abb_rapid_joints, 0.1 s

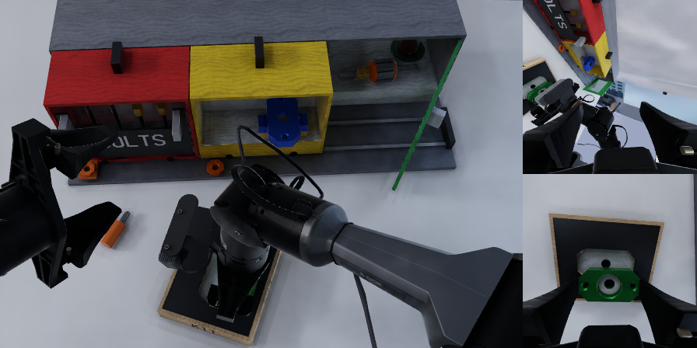R joints 56 116 -86 2 60 -22, 236 46 50, 4 7 -100, 97 -24 2, 84. L joints 5 45 -44 -60 52 -34, 235 161 309, 71 -58 -39, 40 -13 91, 81. Camera -9 17 755, 48 0 -88, 1 -100 0
T_ROB_R: MoveAbsJ [56.3,116.3,-85.9,1.8,60.0,-22.0], vmax, fine, tool0;
T_ROB_R: g_MoveTo 84.0;
T_ROB_L: MoveAbsJ [4.8,44.9,-44.3,-60.0,51.6,-33.9], vmax, fine, tool0;
T_ROB_L: g_MoveTo 80.8;

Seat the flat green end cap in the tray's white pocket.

T_ROB_R: MoveAbsJ [56.4,115.6,-87.0,4.0,58.0,-20.3], vmax, fine, tool0;
T_ROB_R: g_MoveTo 77.0;
T_ROB_L: g_MoveTo 80.3;
